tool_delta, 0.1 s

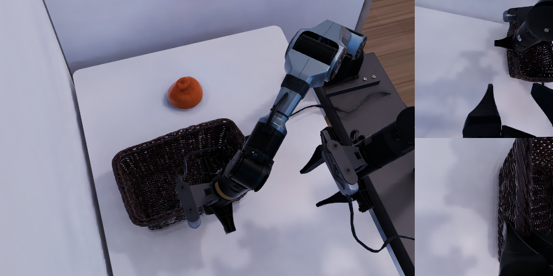R -10 1035 431, -37 92 8, -34 -22 91, 14. L 200 876 402, -64 75 -13, -38 -16 91, 61. Camera 1112, 0 87 50, 100 0 0

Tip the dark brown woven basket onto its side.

R499499500500500500539 L500500500500500500499
